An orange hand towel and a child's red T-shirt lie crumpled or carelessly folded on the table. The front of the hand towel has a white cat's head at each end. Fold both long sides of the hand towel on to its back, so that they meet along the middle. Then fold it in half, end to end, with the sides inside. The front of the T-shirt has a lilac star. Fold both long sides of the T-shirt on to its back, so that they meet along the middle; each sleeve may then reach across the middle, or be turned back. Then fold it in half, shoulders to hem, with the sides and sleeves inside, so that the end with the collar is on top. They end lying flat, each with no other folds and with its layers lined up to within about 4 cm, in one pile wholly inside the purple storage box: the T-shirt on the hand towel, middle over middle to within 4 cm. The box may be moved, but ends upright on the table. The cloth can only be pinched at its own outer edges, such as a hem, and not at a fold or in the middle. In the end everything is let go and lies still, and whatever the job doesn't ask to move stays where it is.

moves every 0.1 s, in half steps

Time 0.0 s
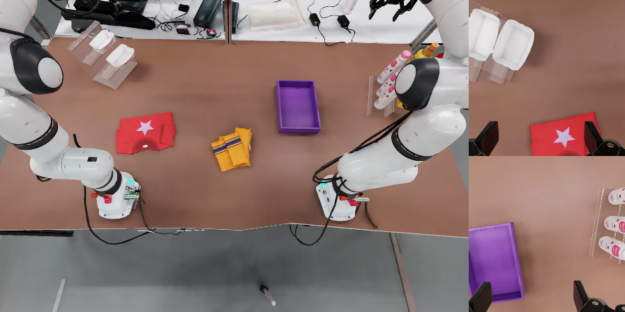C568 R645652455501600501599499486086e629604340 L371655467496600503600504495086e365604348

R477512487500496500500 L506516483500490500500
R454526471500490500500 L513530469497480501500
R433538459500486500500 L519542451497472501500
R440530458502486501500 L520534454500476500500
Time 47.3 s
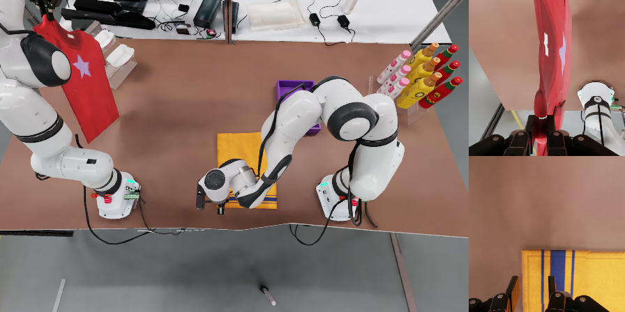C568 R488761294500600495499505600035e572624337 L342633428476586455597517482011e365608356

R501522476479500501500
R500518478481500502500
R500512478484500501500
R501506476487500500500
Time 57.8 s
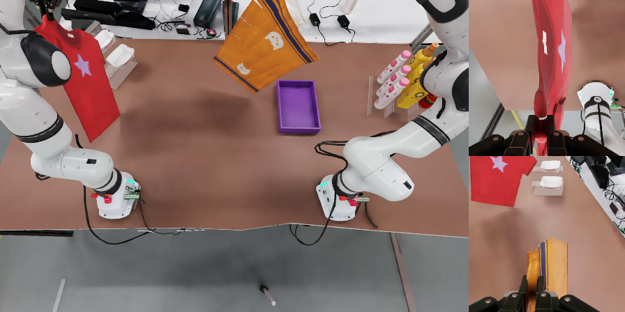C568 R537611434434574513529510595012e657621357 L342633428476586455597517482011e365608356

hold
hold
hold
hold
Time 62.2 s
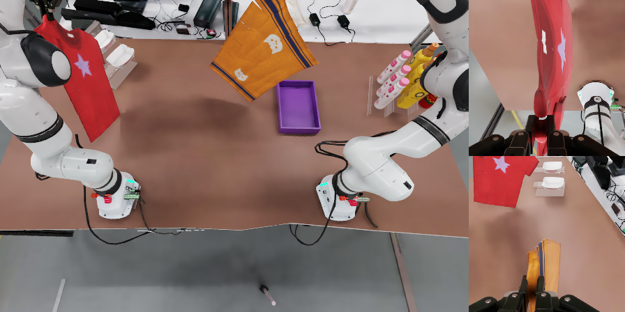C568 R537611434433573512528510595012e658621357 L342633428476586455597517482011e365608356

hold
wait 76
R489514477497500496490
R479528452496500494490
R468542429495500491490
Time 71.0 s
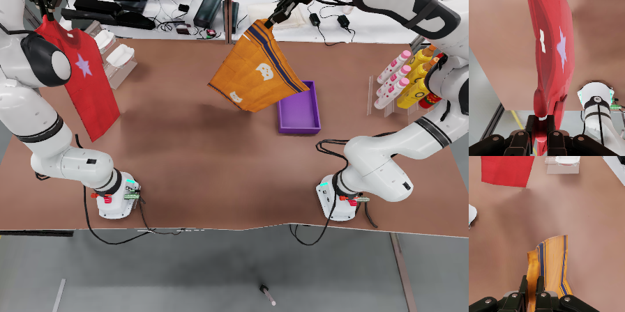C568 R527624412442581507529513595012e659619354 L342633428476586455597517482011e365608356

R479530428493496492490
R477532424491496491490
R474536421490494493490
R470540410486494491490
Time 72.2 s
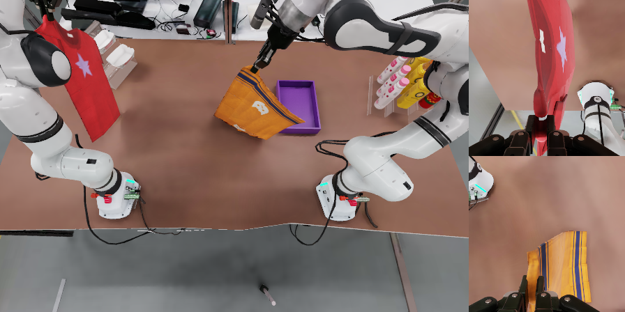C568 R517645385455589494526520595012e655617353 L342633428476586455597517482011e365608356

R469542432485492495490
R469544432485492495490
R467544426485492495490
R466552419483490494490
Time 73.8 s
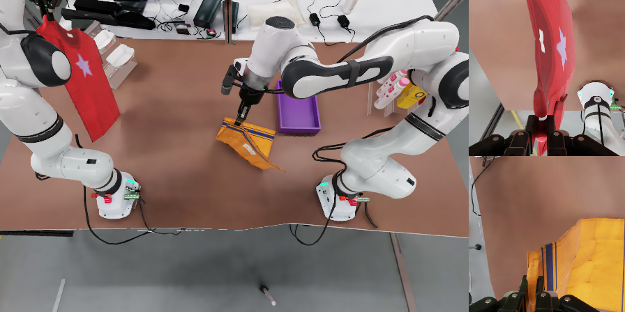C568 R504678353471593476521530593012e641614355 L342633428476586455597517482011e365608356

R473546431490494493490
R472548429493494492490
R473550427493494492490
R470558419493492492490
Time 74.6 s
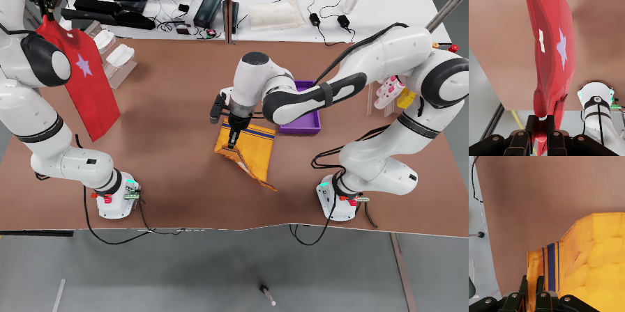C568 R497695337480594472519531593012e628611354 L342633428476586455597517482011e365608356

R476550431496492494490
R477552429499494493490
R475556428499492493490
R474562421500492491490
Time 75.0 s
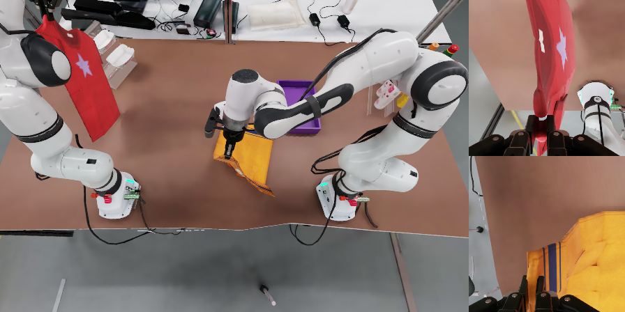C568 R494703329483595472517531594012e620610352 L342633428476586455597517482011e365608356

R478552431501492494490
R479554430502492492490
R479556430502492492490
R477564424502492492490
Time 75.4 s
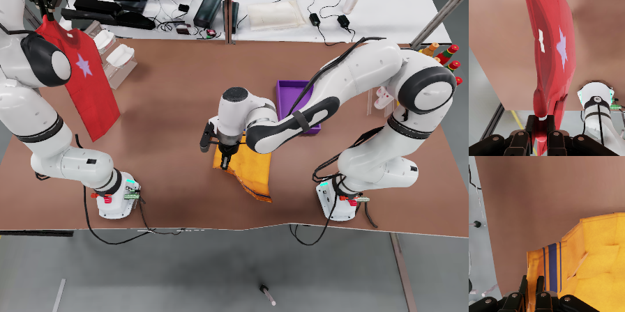C568 R492711323487595473516529594012e612609349 L342633428476586455597517482011e365608356

R479548434501492494490
R479548432502492492490
R479550432503492493490
R478560425503492493490
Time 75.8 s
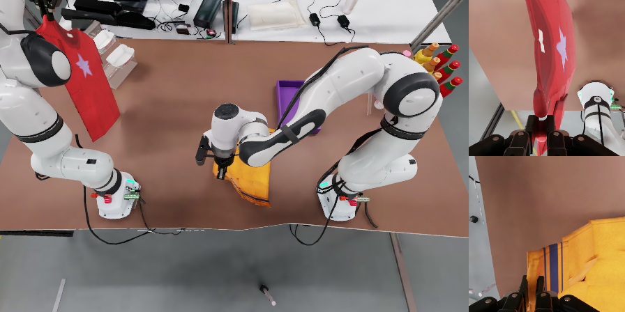C568 R488722314491596474514527595012e602610346 L342633428476586455597517482011e365608356

R483548434503492493490
R485554435505492494490
R485560435505490494490
R484572428503490493490
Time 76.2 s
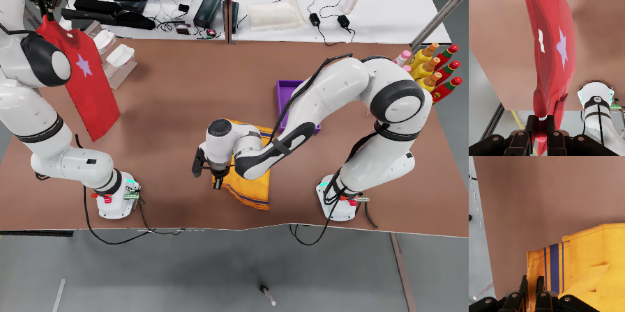C568 R485729308493597478512523597012e594612343 L342633428476586455597517482011e365608356

R489564430501490494490
R488570423497490492490
R487578422497488492490
R485590417497488492490
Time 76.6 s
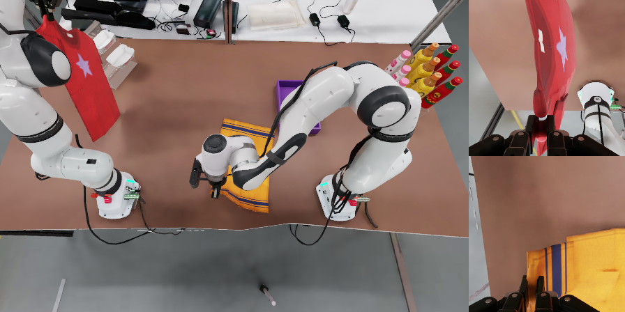C568 R483737302494598482510519598012e587616342 L342633428476586455597517482011e365608356

R488580423495488491490
R491586422497490492490
R490592424499490493490
R490600424501488494490
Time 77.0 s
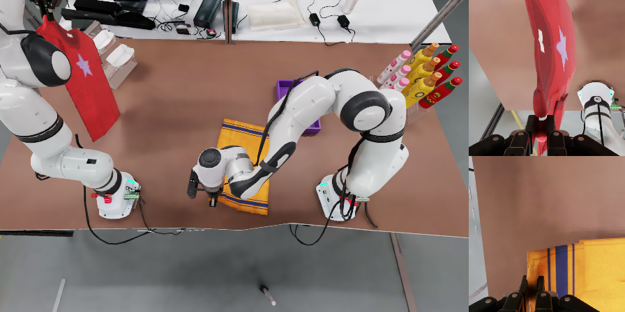C568 R480746295495598483507517598012e578621341 L342633428476586455597517482011e365608356

R496588429499490493490
R497592428499490493490
R496596429502490492490
R496600429503490493490
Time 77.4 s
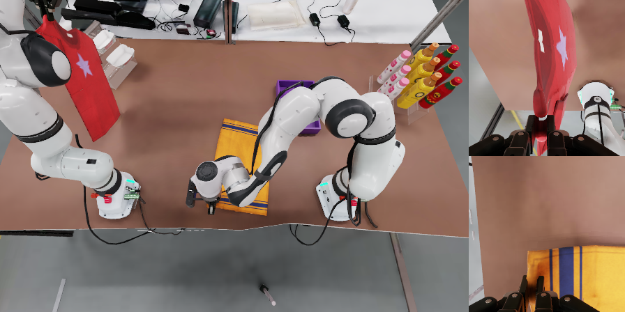C568 R477756290496599486504515599012e571627339 L342633428476586455597517482011e365608356

R500596431502490492490
R505574440499492493515
R508554455499492493515
R512538466498494495515
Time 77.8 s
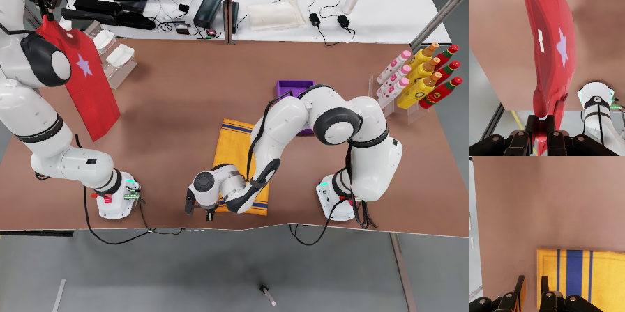C568 R476762285497599487503514599020e565632337 L342633428476586455597517482011e365608356

R516532472498494495506
R520530472499494493500
R523532471499494493500
R520530472499496493500
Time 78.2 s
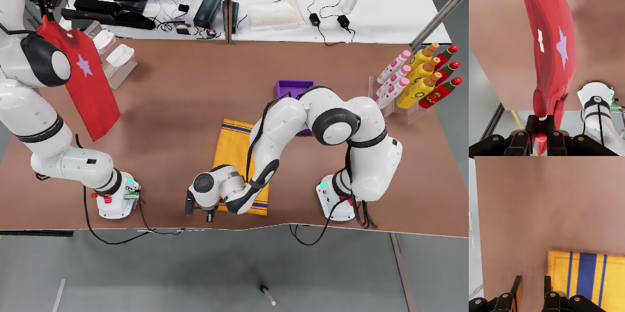C568 R476764284498599486501514599027e565633337 L342633428476586455597517482011e365608356

R517524479498498495500
R509512491
hold
R497496505
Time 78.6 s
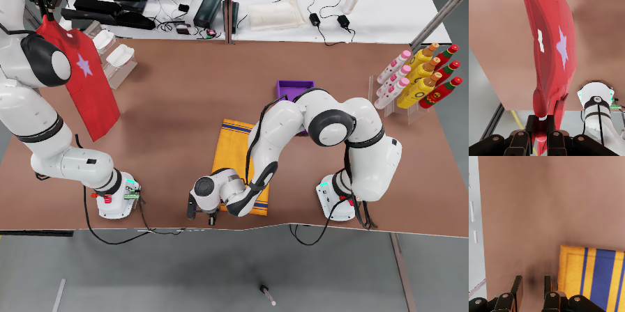C568 R478767281500599485501515599027e563635337 L342633428476586455597517482011e365608356

R497454505
R500414504
R504418502
R512432503
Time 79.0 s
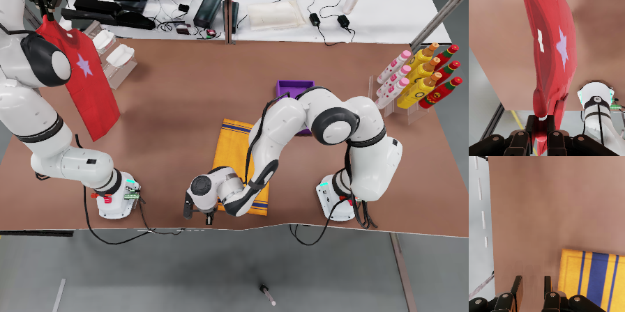C568 R475760281499599486501514599027e564633337 L342633428476586455597517482011e365608356

R518458504
R524478501
R525486499
R526488497
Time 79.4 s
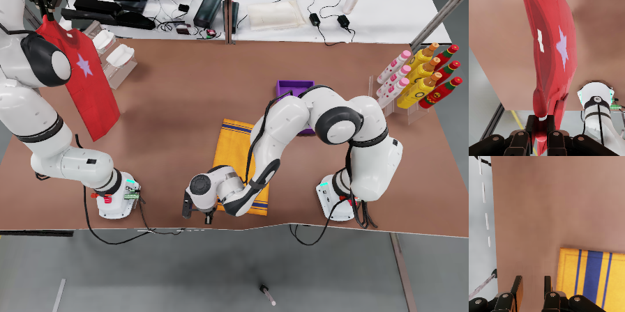C568 R475758282499599486502514599027e566631337 L342633428476586455597517482011e365608356

R522486500
R519488502
R512490503
R505494503
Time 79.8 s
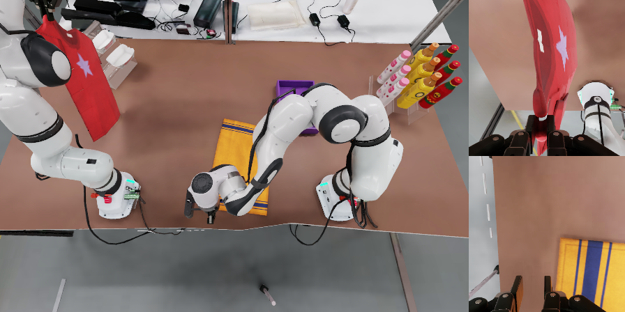C568 R478756282500599486502514599027e567629337 L342633428476586455597517482011e365608356

hold
R496500498
R495502497
R493502497
R493502497
R493502497
R493502497
R495502497
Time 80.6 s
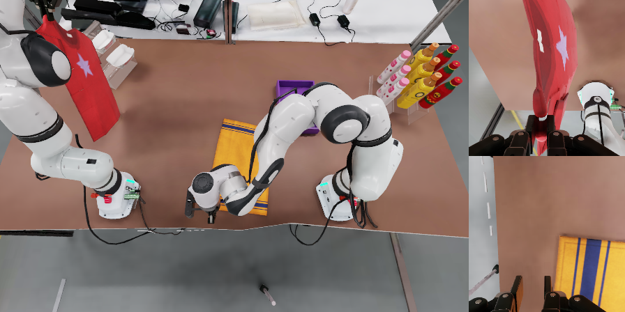C568 R478756282500599486501514599027e568628337 L342633428476586455597517482011e365608356

R495504497
R496504498
R496504498
R496504498
R496504498
R496504498
R496504498
R498504528504484502506
R498506559505468504506
R497504561505470504506
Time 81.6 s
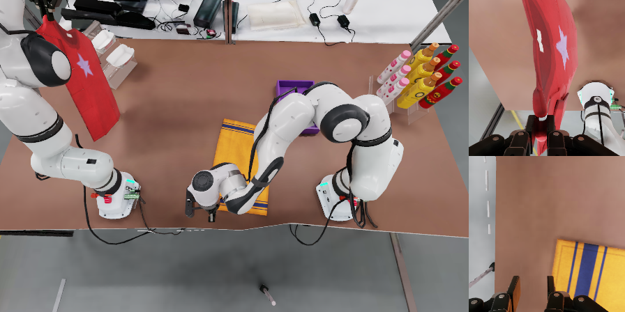C568 R478756285500599486493514599033e568629338 L342633428476586455597517482011e365608356

R499504580509464504500
R505506587511460505500
R506506570512466503500
R508504575513462504500
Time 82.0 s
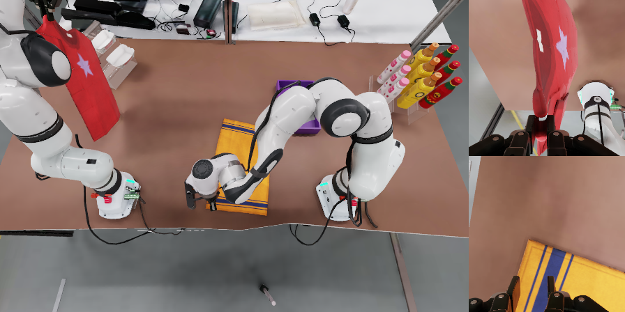C568 R477757296499599487476512596033e570629342 L342633428476586455597517482011e365608356

R510504580513456506500
R511504565512464503500
R513504575511462505500
R514504582513456506500
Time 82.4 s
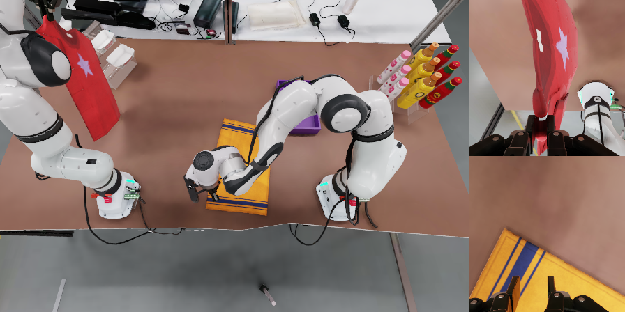C568 R476757307498600490458508590033e572629345 L342633428476586455597517482011e365608356

R515502565512464503500
R514502571511462505500
R513502578513456506500
R512502562511464505500
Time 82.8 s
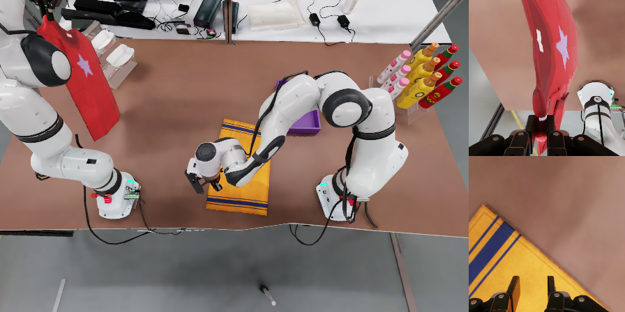C568 R476758318497600493441503581033e575629348 L342633428476586455597517482011e365608356

R513502571511460505500
R512502577511456505500
R511502561511464505500
R510502567510462507500
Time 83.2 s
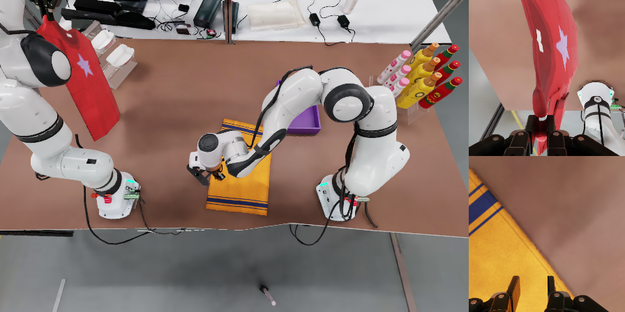C568 R477758329495600496427499568033e577629352 L342633428476586455597517482011e365608356

R509504573510456507500
R508502557508464506500
R508504566510462507500
R507504572509456509500
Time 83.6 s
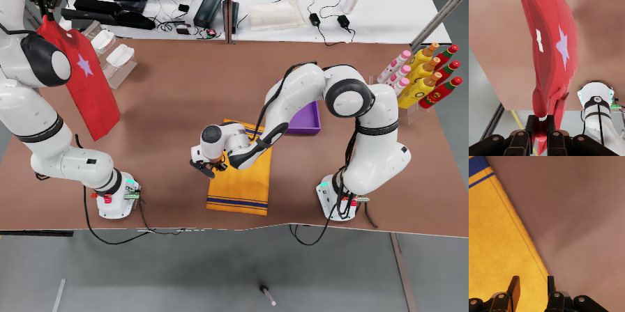C568 R477758338494600498417496555033e580629355 L342633428476586455597517482011e365608356

R506502556510464507500
R508502562508462506500
R506502561510462507500
R504502555508464506500
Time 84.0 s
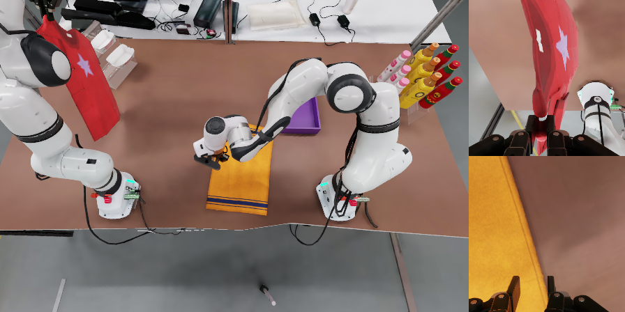C568 R477759350491600500407492536033e583630359 L342633428476586455597517482011e365608356

R505510549508468506500
R504518538506474505500
R501522530506478505500
R500522522506482505500
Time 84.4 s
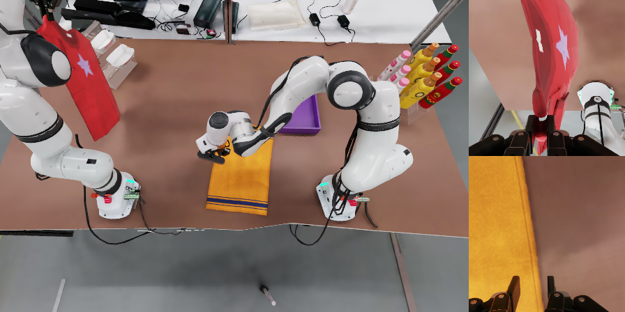C568 R478760356489599500404489526033e585631362 L342633428476586455597517482011e365608356

R498520521505484504500
R498518521505486503500
R498516521507488503500
R498514523507490503500
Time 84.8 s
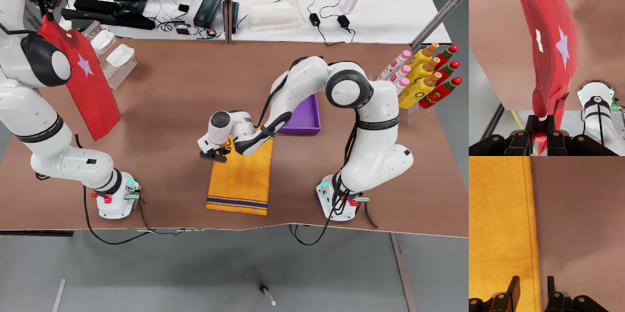C568 R478763358488599499403488519033e585633364 L342633428476586455597517482011e365608356

R497514525507490503500
R497510521505490503500
R497508516505492503500
R497504512505494503500
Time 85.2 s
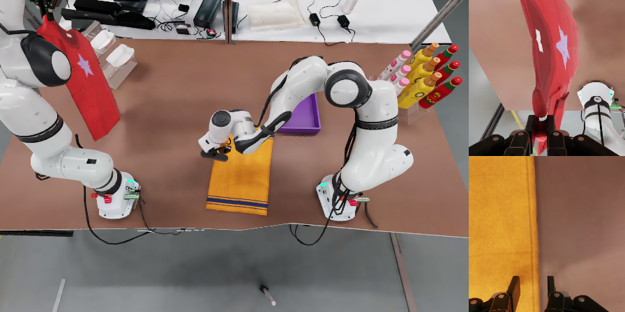C568 R478764359488599499402488516033e585634365 L342633428476586455597517482011e365608356

R496504509505496503500
R496502509505496503500
R496502509505498503500
R498502508
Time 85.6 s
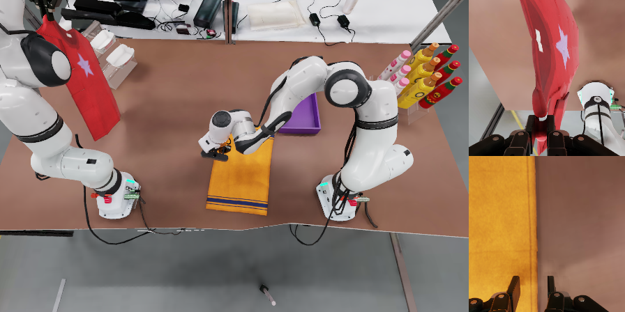C568 R478764360487599501402487514033e585634366 L342633428476586455597517482011e365608356

R500502504
hold
hold
hold
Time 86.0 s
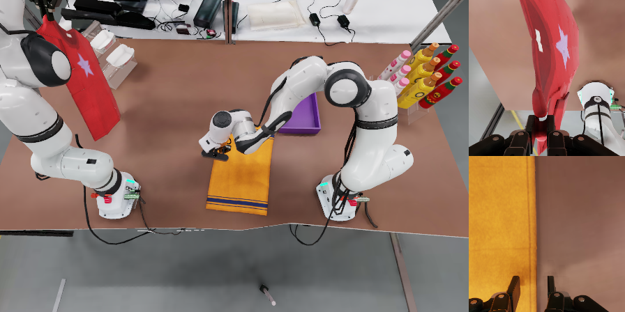C568 R478765361486599501402486514033e585635366 L342633428476586455597517482011e365608356

hold
hold
hold
R501508498
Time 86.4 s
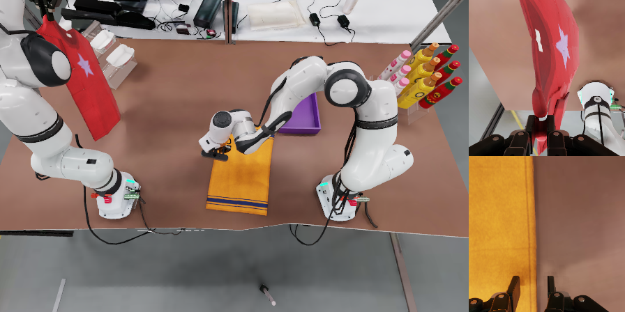C568 R478765361486599502402486515033e585635366 L342633428476586455597517482011e365608356

R501516498
R502524496501502498500
R504530497
R501526498
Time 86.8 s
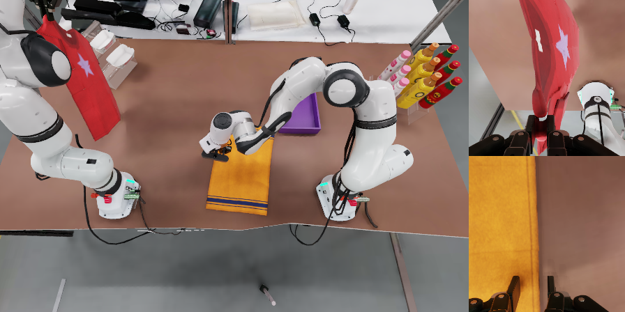C568 R478767361486599502402486516033e585636366 L342633428476586455597517482011e365608356

R498516499
R499516497500500500468
R499516497500500500468
R499516497500500500469
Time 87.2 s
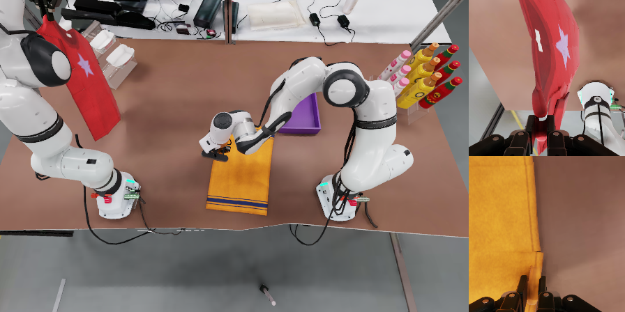C568 R478767361486599502402485516016e585636366 L342633428476586455597517482011e365608356

R502518496501500498485
R504516497501500498489
R504516500502500496489
R506516501502500496489
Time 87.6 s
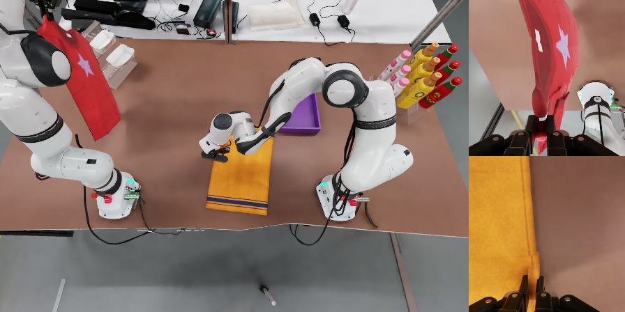C568 R477767360485599502403485516012e584636366 L342633428476586455597517482011e365608356

R508516502
R508516502
R508516502
R508516502
R513468502503500512490
R517422502507500528490
R546384498509500542490
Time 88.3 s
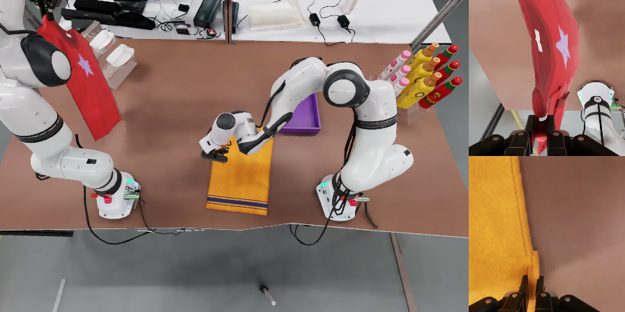C568 R474764359475597501405475517012e586634366 L342633428476586455597517482011e365608356

R582354500513500546490
R592382502515500529490
R601418502515502516490
R591450500515504510490
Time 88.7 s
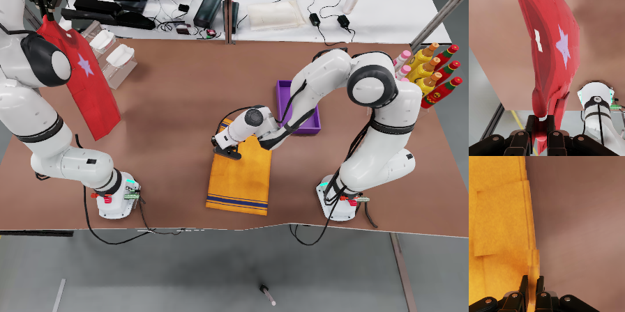C568 R482749359457590503411457515012e597621359 L342633428476586455597517482011e365608356

R578462495512504512490
R573468500511504514490
R562470505510504512490
R548468510509504509490
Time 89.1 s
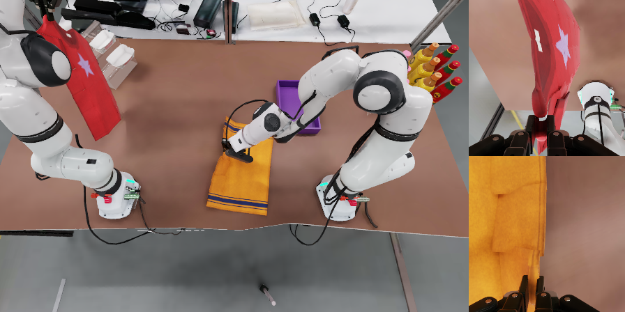C568 R491748356450587504414450515012e599615353 L342633428476586455597517482011e365608356

R535464510510504507490
R529464509510504507490
R539468510510504512490
R550472511511504514490
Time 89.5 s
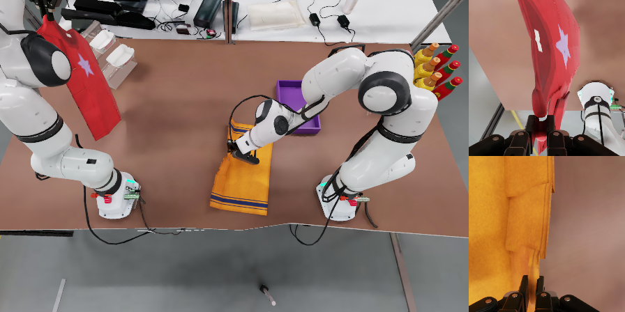C568 R497746355447585505416447513012e602613351 L342633428476586455597517482011e365608356

R560478514510506516490
R569490509508506515490
R577510502506504510490
R580526495504504506490
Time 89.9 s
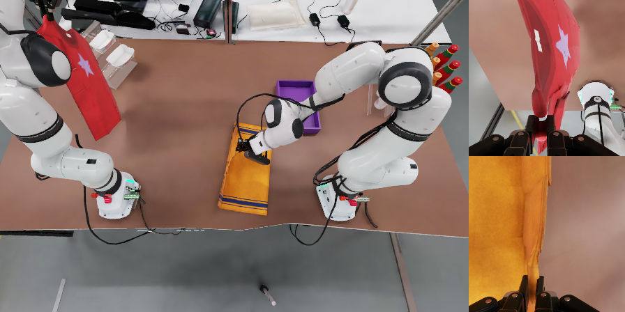C568 R507745356441581508420441512012e613612354 L342633428476586455597517482011e365608356

R561550494
R539564492
R516550494
R499550493e520558574
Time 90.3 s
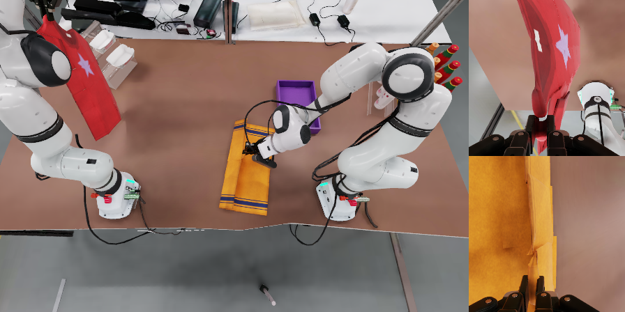C568 R514752355441580509421440513012e619616361 L342633428476586455597517482011e365608356

R492550498e513562573
R493542501
R496530498
R497518501
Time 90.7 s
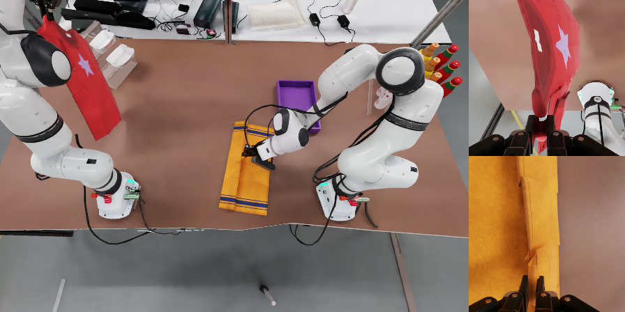C568 R513758354440580508422439515012e620623369 L342633428476586455597517482011e365608356

R497508505505498498525
R497502510506498496525
R497502512508498497525
R497502510506498496514e498500499
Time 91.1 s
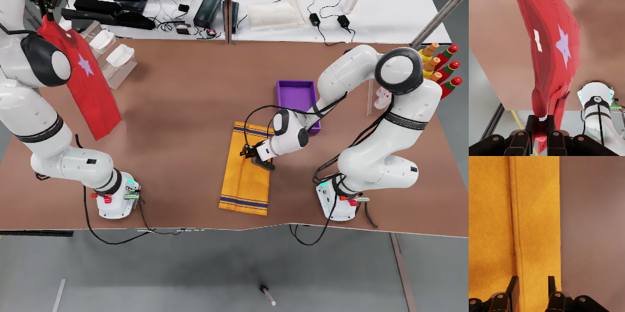C568 R513758354440579508422439514034e621624370 L342633428476586455597517482011e365608356

R501502507
R502502505
hold
hold
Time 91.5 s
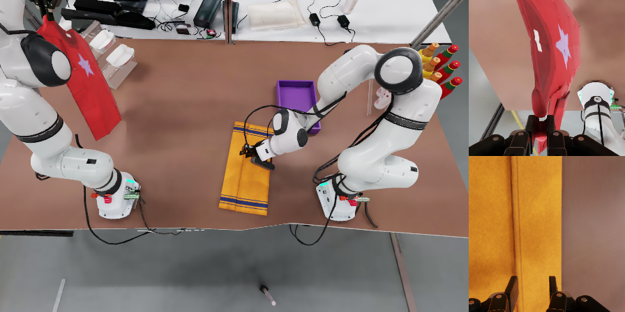C568 R513758355441580509421440512037e620624370 L342633428476586455597517482011e365608356

hold
hold
hold
hold
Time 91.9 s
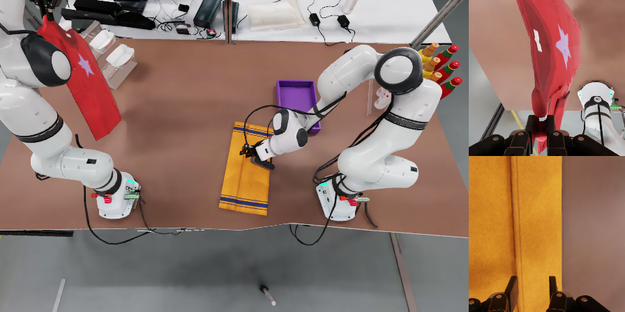C568 R513758355441580509421440513037e620624370 L342633428476586455597517482011e365608356

R525482494498500486500
R552464490495500469500
R550464493498500472500
R538466509507500481500
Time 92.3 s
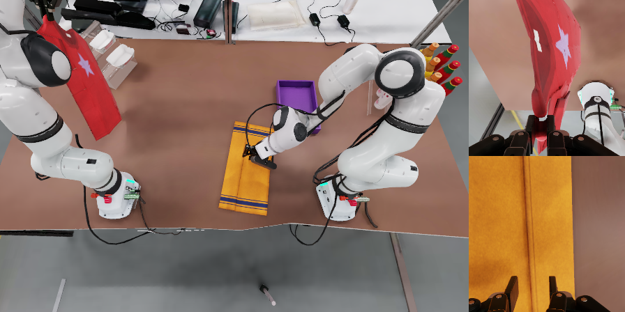C568 R517758352449586503416449517037e618620366 L342633428476586455597517482011e365608356

R522470515512500490500
R518482509507502495500
R519494502503504495500
R520498501
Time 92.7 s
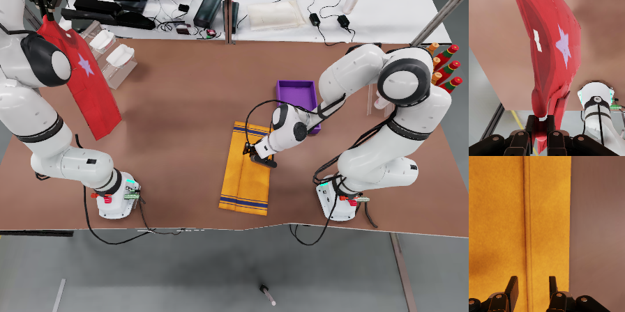C568 R517754354451587507414451513037e614613356 L342633428476586455597517482011e365608356

R518500500
R514498498
R507498499
R503498499
